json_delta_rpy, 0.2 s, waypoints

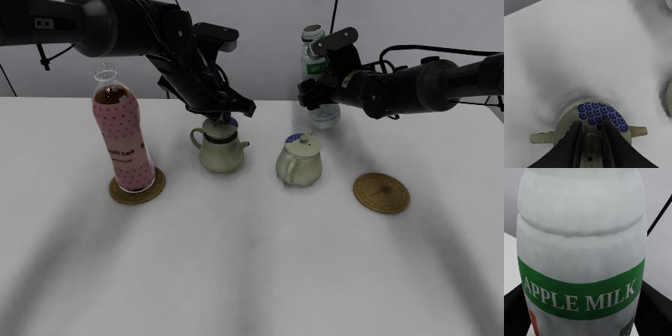R 630 -132 114, 88 26 -40, 37 -90 23, 67. L 518 53 111, 48 -26 -84, -47 -88 0, 13. Camera 27 4 442, 73 -1 -68, 0 -100 2

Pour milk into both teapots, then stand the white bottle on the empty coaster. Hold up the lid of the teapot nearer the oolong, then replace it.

{"right": {"position": {"x": 0.4, "y": -30.7, "z": 14.2}, "rotation": {"roll": 3.3, "pitch": -4.0, "yaw": -3.8}, "grip": 0.36}, "left": {"position": {"x": 3.8, "y": 2.4, "z": -4.0}, "rotation": {"roll": 0.3, "pitch": -0.2, "yaw": 0.4}, "grip": 0.00}}
